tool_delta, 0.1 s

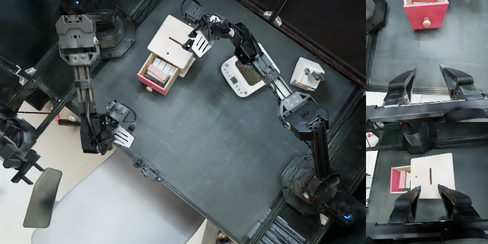R 14 1056 437, -63 75 19, 51 21 84, 40. L -201 1137 181, 30 80 52, 85 2 -53, 56. Camera 1218, 0 99 15, 100 0 0

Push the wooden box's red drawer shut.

R483505518499500500499 L517501520500500500501
